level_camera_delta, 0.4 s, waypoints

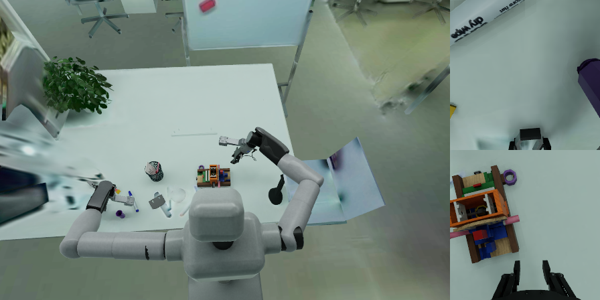R 46 1232 684, -37 92 9, 22 0 97, 33. L -689 1327 429, -49 87 -4, 7 0 -100, 44. Camera 1345, 0 86 52, 100 0 0

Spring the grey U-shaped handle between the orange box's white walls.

R500500500500500500501 L505459502500500495456
